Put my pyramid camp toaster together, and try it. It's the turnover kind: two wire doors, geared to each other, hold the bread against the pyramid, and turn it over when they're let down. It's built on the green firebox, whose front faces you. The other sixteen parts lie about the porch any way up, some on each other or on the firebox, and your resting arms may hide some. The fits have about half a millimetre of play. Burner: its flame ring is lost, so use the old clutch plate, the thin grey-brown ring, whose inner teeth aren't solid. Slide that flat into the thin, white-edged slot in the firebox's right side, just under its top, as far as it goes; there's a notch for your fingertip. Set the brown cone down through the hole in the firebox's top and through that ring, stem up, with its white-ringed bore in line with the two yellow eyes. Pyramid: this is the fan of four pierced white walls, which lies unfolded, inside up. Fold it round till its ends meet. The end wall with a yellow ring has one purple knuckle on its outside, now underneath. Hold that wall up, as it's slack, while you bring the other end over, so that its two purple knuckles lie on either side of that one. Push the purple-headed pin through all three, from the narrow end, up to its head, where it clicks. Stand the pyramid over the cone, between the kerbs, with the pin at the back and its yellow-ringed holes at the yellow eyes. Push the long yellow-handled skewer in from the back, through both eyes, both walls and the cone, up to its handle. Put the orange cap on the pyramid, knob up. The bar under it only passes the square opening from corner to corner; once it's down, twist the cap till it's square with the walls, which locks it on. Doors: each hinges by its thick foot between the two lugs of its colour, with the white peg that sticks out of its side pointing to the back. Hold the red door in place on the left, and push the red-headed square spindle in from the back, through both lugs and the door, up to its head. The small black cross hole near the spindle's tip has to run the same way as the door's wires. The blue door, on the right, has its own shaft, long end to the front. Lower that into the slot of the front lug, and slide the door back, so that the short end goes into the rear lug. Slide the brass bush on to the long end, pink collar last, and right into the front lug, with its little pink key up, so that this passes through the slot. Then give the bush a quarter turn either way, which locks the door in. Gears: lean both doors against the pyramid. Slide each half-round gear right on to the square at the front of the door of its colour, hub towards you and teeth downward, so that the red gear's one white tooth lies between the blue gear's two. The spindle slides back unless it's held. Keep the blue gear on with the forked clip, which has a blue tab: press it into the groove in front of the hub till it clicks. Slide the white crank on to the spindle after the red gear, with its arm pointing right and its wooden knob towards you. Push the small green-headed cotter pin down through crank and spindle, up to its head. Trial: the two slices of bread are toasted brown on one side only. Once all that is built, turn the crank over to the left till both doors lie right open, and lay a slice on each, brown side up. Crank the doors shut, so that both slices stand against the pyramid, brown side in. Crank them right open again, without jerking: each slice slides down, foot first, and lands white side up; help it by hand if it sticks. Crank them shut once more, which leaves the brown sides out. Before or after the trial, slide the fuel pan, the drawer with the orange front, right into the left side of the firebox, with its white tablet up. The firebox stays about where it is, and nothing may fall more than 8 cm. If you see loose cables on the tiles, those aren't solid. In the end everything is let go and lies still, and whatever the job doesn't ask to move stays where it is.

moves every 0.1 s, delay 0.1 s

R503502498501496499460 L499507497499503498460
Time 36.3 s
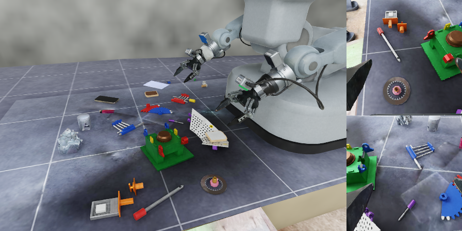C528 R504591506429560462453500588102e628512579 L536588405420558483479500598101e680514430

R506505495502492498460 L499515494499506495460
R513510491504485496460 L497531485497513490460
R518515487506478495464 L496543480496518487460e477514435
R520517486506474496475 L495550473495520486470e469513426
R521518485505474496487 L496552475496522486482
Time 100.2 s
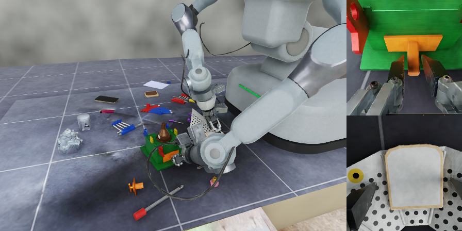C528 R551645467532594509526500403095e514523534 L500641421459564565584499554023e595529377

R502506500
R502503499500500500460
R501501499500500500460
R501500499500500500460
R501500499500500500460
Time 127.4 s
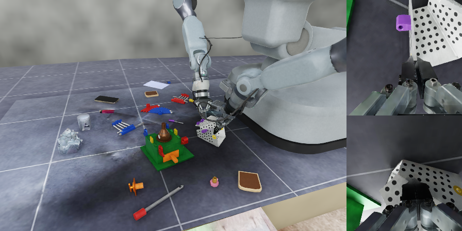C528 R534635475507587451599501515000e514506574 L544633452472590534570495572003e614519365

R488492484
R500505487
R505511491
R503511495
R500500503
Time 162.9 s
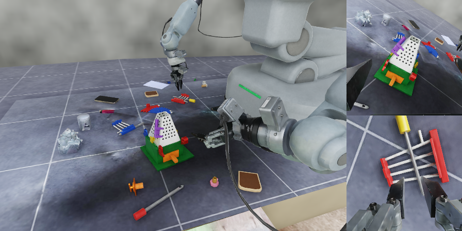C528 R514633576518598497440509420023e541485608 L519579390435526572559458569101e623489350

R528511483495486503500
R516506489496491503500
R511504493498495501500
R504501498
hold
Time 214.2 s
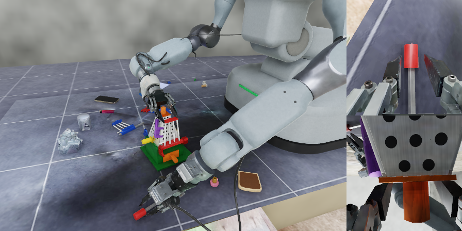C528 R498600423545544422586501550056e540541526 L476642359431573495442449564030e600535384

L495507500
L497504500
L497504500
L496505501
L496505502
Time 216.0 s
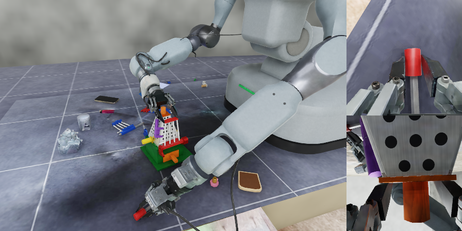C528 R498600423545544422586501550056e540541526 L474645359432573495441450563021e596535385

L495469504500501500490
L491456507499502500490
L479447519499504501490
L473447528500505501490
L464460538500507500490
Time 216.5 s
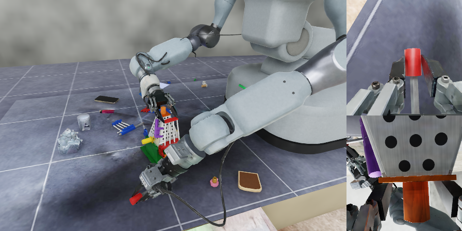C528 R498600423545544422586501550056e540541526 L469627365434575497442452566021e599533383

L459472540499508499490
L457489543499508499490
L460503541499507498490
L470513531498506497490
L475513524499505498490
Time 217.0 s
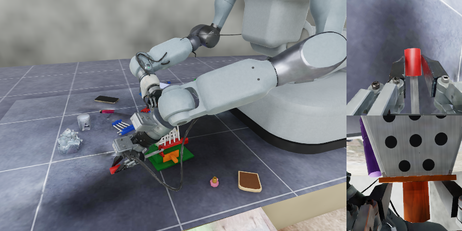C528 R498600423545544422586501550056e540541526 L451622383436577503449454573021e586533387

L485511512
L492508506
L497504501
hold
hold
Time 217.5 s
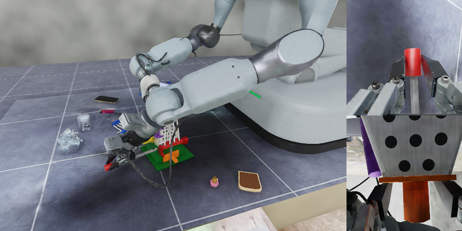C528 R498600423545544422586501550056e540541526 L445626389437578505451455575021e577532391

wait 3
L501500501500502499490
L502501501500503498490
L504501501
L506501501
L508500504e507499492
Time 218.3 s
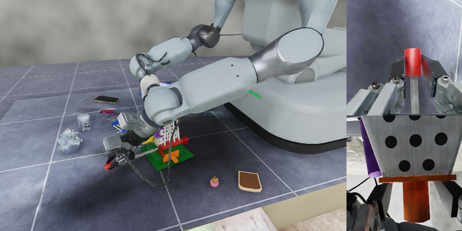C528 R498600423545544422586501550056e540541526 L446626389438578506452456576021e577532390

L508501505e507498491
L508501504
L508501507
L508501507
L506500505
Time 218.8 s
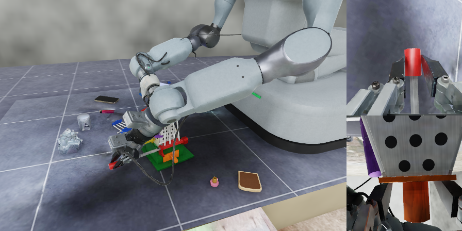C528 R499600423545544422586501550056e540541526 L449626391438579506452456576021e580532388

L506501504501501500508
L508503506
L510505507
L512506509502501496500e502497494
L500500500500500500500
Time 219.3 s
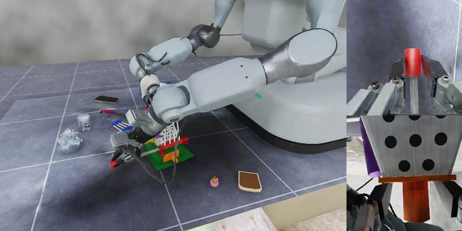C528 R499601423545544422586501550056e540541526 L450624391438578506452455575021e582532387

L500500500500500500500
hold
hold
hold
hold
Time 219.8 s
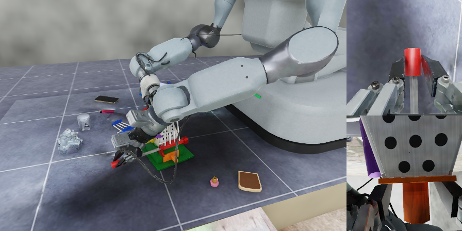C528 R499601423545544422586501550056e540541526 L451625392438578507452455575021e582531386

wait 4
L501502502
L503504504
L504505505500501499500
L505506506
L505505506
L506504506
L508504507501502497500
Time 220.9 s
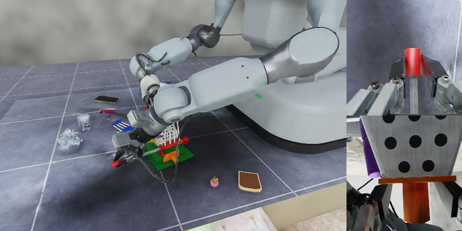C528 R499601423545544422586501550056e540541526 L451625392438578507452455575021e583531385

L509504508503503496500e498494493
L508502505503503496500e496492491
L507501503501503496500
L507501505501503496500
L507501506502503495500
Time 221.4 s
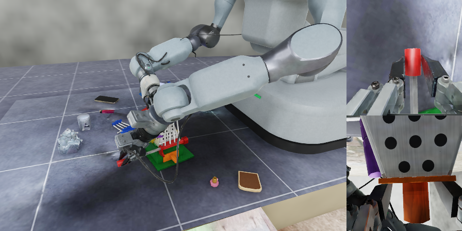C528 R499601423545544422586501550056e540541526 L455626395443582512452455575021e582529383

L507501505502502495500
L506501504502502496500e494490491
L507502505503503496500e492488489
L508502505502504495500
L508502504502503495500
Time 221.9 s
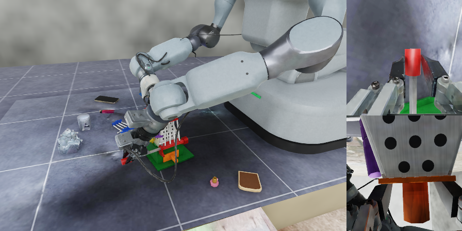C528 R499601423545544422586501550056e540541526 L459626397451585519452455575021e579525380

L507502504502503495500
L507502504503503495500e489488493
L507502505503503495500e488486491
L509503505502504494500
L508503504502504495500
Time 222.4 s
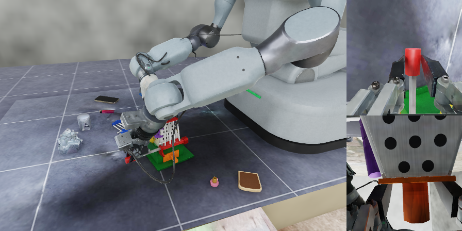C528 R499601423545544422586501550056e540541526 L462626399459588526451455575021e575521377

R500500500500500500514 L508502504502503496500
R500500500500500500508 L508503505502502496500e491488493
R500500500500500500506 L508503505501502496500e490486492
L507501502500503496500
L508501503501503496500
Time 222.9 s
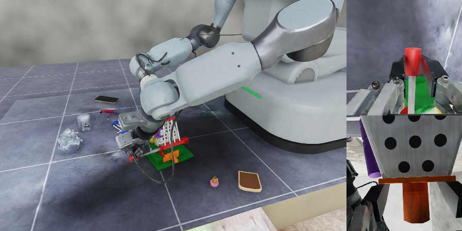C528 R499601423545544422586501550063e540541526 L465626402466589531451456575021e572517375

L508502502502502496500
L508502504502502496500e489485494
L506502501500502498500
L505501500499502499490
L507501502
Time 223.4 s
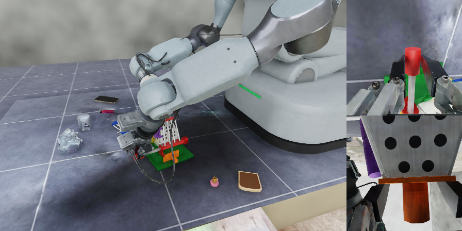C528 R499601423545544422586501550063e540541526 L468626404471589534451456575020e569513373

L509501503500500499504e500490492
L509502504e499488490
L509502504
L509502505
L510502506
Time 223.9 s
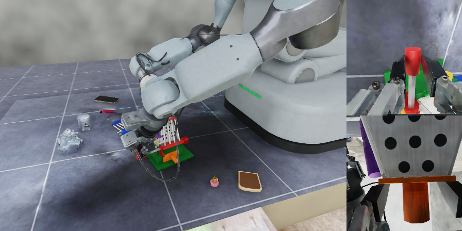C528 R499601423545544422586501550063e540541526 L470625405470589533451456575020e569510370

L511503507e500492494
L507503506e496489495
L508503506
L509502506
L510502508
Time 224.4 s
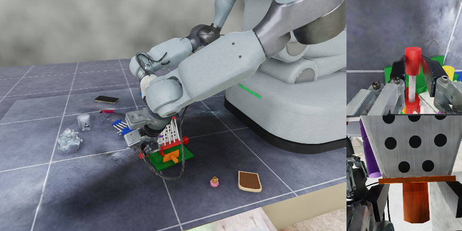C528 R499601423545544422586501550063e540541526 L473626406471590533451456575020e570507368

L510503507
L510503507e499492495
L510503507e498490495
L511502508
L511502508
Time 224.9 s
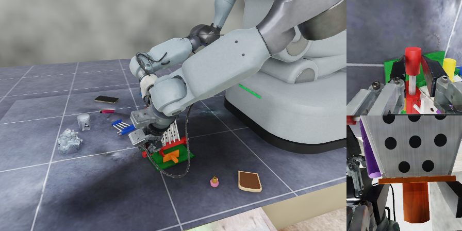C528 R499601423545544422586501550063e540541526 L476626408470590533451456575020e571505366

L511502508
L510503507
L510503507e499494497
L510503508e498493497
L511503508
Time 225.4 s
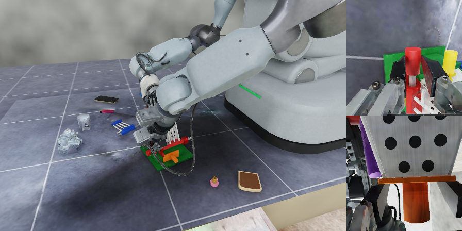C528 R499601423545544422586501550063e540541526 L479626410470590533450456575020e572503365

L511503509
L500500500500500500500
L500500500
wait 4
L503502503500501499500
L504504504500502499500
L506503506
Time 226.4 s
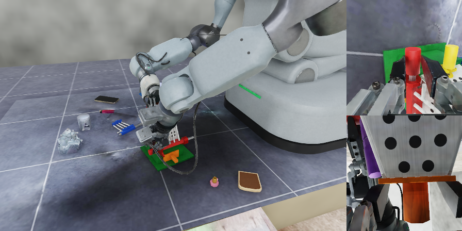C528 R499601423545544422586501550063e540541526 L480626411471590533451456575020e572502364

L508503507
L500500500500500500500
L500500500
hold
hold
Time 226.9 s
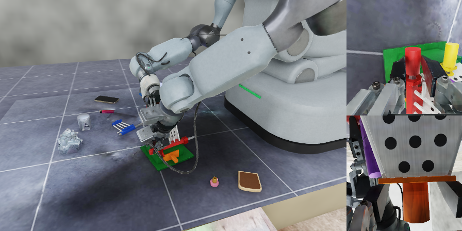C528 R499601423545544422586501550063e540541526 L481626411471590533451456575020e572502364

hold
L502501502
R500500499 L504502504500501500500
L507502505
L509502507
L510503508
L510503508501501498500e498496499
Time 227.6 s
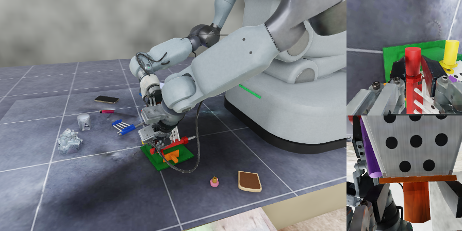C528 R498600423545544422587501550063e539541526 L482625412470590533451456576020e573502363

L509503507e496495500
L507503506
L500500500500500500500
hold
hold
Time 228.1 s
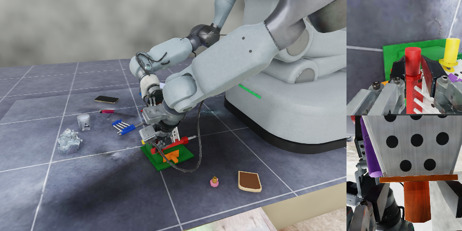C528 R498600423545544422587501550063e539541526 L483625412470590533451456575020e572501363

hold
L504501503
L506502505500501499500
L507503506501502498500
L508503507501502498500
L508503507
L508503507
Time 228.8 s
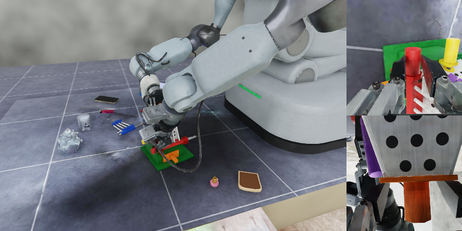C528 R498600423545544422587501550063e539541526 L483625412470590533451456575020e572501363

L508503507
L508503507
L508503507
L508503507
L508503507
L508503507
L509503507501502499490
R500500501 L509503507
L509503507
L509504507
L509504507
L509504507
L509503507
L509503507
L509504507
L509504507501502498490
L507503505501501498514
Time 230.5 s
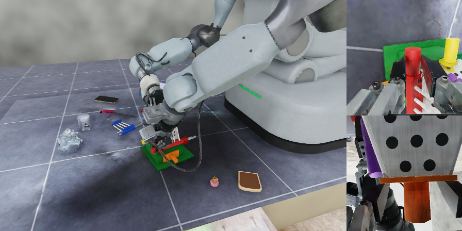C528 R498601423545544422587501550063e539541526 L483625412470590533451456576020e572501363

L505502504501501499510
L503502503500501500507
hold
hold
hold
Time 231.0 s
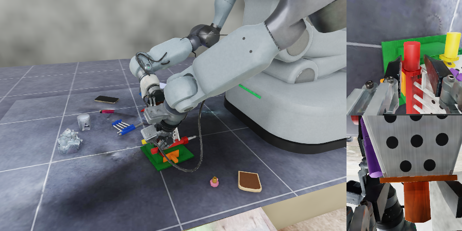C528 R498600423545544422587501550063e539541526 L484626413471590534452456576029e573501363

hold
R500500500500500500512
R500500500500500500512
R500500500500500500509
hold
hold
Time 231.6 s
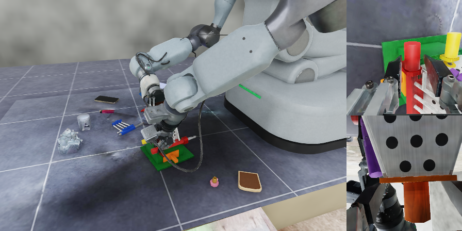C528 R498600423545544422587501550074e539541526 L484626413471590534452456576029e573500362

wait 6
L502494497
L503488495
L507474492
L509463491
L514452493501500500500
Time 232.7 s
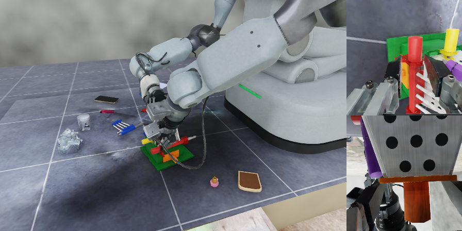C528 R498600423545544422587501550074e539541526 L488618409471590533451457576029e579496358

L519446496
L527448510505501501540
L534454521508501501540
L540467533509501500535
L540475539510500500516
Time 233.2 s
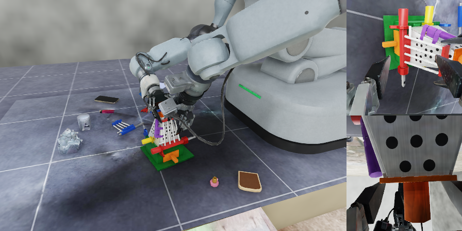C528 R498600423545544422587501550074e539541526 L502597413471587540450451572069e594485349

L539485548511500500506
L539493551511500500500
L536499556512501499500e514513502
L533502555511501498500e510518504
L523506556511500499500
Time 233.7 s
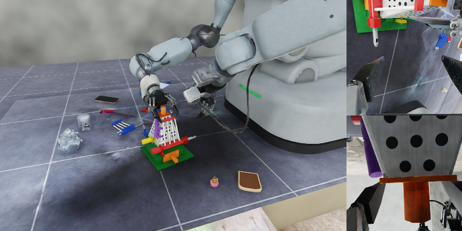C528 R498600423545544422587501550074e539541526 L519594437471578555450439561074e602488349

L517509559511500499500
L509520551509500499500
L502529543507500499500
L494533526503500499500
L491531515e487527517
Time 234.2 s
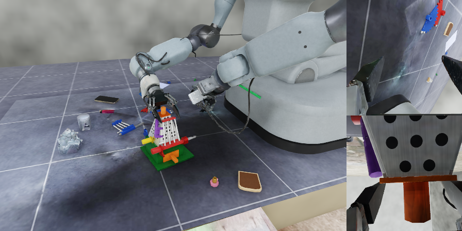C528 R498600423545544422587501550074e539541526 L522603462471569566450430551074e596500354

L490523506e494519512
L493514504
L496506501
L498501500
hold
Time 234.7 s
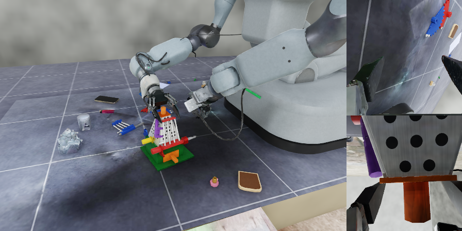C528 R498600423545544422587501550074e539541526 L519610463471570565449431552074e593507358

hold
R497497505
R494494511
R490490517499500501500
R488487518499500502500
R492482511497499512500
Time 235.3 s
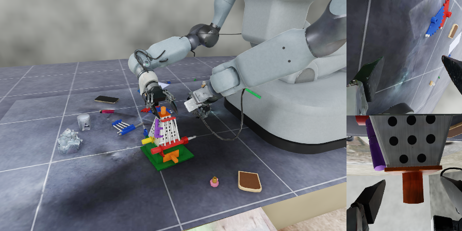C528 R496598428545544422586502551074e540541529 L519610463471570565449431552074e593507358

R496477503495497521500
R500474498494495525460
R500472497495495526460
R501473498496495525462
R502474498496495523482e505498529
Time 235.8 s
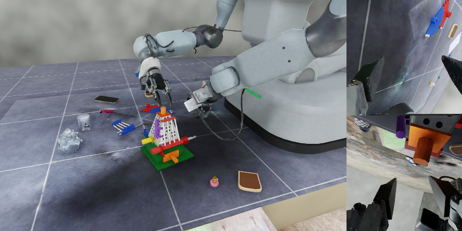C528 R494586430530553421574540554034e546543539 L519610463471570565449431552074e593507358

R501479498497496518492e498495527
R502486499499496514500
R503491497499497508500
R502494498499498505500
R500498500e496497508
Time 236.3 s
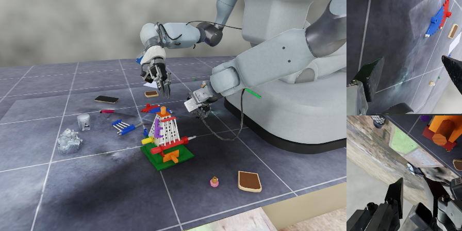C528 R494579430523556420561555556027e547543547 L519610463471570565449431552074e593507358

Re496497507
hold
R500498498
R500498498
R500499498
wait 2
R499487499499499504500
R499476499498497508500
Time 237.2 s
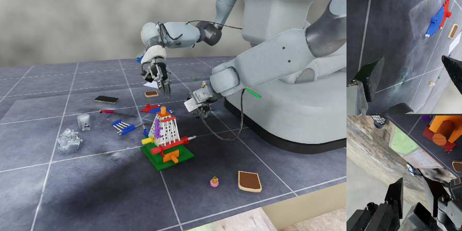C528 R494578430522556420559558557027e546542550 L519610463471570565449431552074e593507358

R500466499497495512500
R500464500497494514500
R500472500498495511500e491493512
R499482500499497507500e491493511
R500493500500499503500
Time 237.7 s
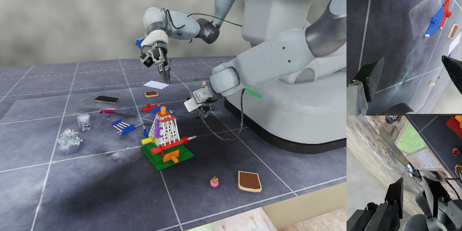C528 R494564430518557420543569558027e544540553 L519610463471570565449431552074e593507358

R501497499
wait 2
Re499500500
R500503499501499502500e498499500
R499506498503499503500e496498499
R498507497504498505500e493498498
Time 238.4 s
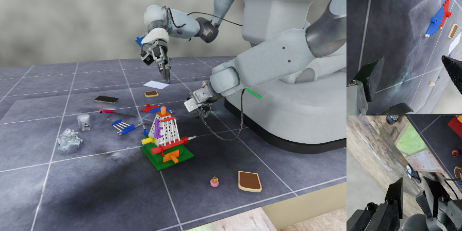C528 R494565429517559421541569560027e542539554 L519610463471570565449431552074e593507358

R497509496505497507500e491497498
R497511495505496508500e490496498
R496513495506496510500e488495498
R494516496508496512500e486494497
R493516496509495513500e484493496
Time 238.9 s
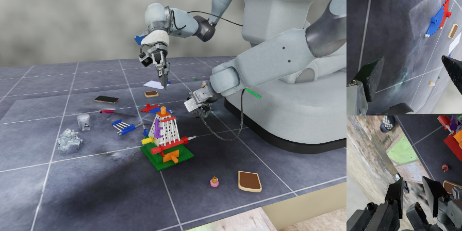C528 R491571427510569429525568569027e536537552 L519610463471570565449431552074e593507358

R491514495509494515500e482492495
R487514496510493517500e481490495
R485515497511493518500e480489495
R482513497511492520500e479488495
R480511498511491522500e479486495
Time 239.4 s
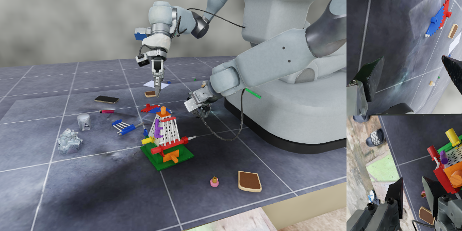C528 R484578425493581442496558582027e527532550 L519610463471570565449431552074e593507358

R477508498511490523500e478485496
R475505498511490524500e478483495
R473501498511489526500e477482495
R472498498512488527500e477481495
R471494497512487528500e477479494
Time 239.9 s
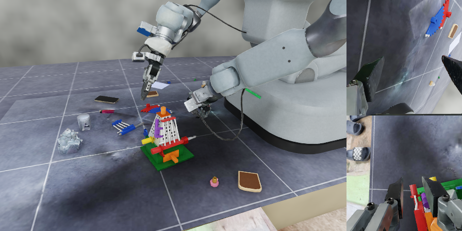C528 R470580424464581454459530586027e516523547 L519610463471570565449431552074e593507358

R471489495512486528500e477477495
R472486495512485529500e478476496
R473482494512484530500e479475496
R477481493512483530500e479473497
R480478492513482531500e480472496
